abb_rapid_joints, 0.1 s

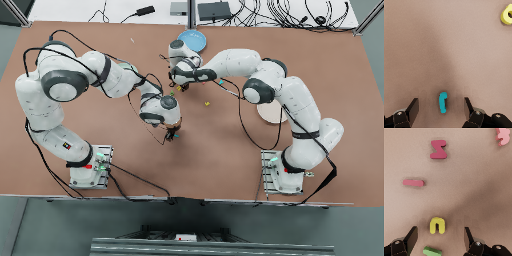R joints 44 55 11 -71 -10 125 95, 458 64 26, -3 1 -100, -63 -78 2, 71. L joints -30 21 -36 -141 27 157 -155, 151 78 30, -1 1 -100, 90 -43 -1, 70. Camera -290 -19 1198, 38 0 -93, 2 -100 1
T_ROB_R: MoveAbsJ [43.9,54.7,11.1,-71.2,-10.1,124.8,95.1], vmax, fine, tool0;
T_ROB_R: g_MoveTo 70.7;
T_ROB_L: MoveAbsJ [-29.8,21.0,-36.4,-141.1,26.5,156.7,-154.5], vmax, fine, tool0;
T_ROB_L: g_MoveTo 69.5;

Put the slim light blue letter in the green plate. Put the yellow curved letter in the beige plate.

T_ROB_R: MoveAbsJ [45.0,57.5,10.0,-68.1,-11.2,125.1,96.2], vmax, fine, tool0;
T_ROB_R: g_MoveTo 70.2;
T_ROB_L: MoveAbsJ [-36.7,23.3,-29.4,-139.4,27.8,159.1,-156.0], vmax, fine, tool0;
T_ROB_L: g_MoveTo 70.0;
